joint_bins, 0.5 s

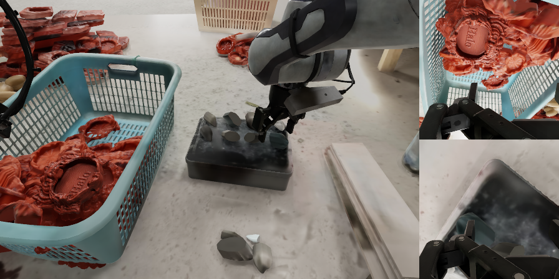R joints 28 16 -16 -116 9 130 -18, 574 -172 162, -2 3 -100, -39 92 4, 86. L joints 3 -63 8 -160 5 125 4, 344 366 390, 47 1 -88, -2 100 0, 88. Camera -4 36 672, 75 -4 -66, -5 -100 0

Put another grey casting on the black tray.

137 105 137 92 119 142 116 250 128 128 128 128 128 128 128 255
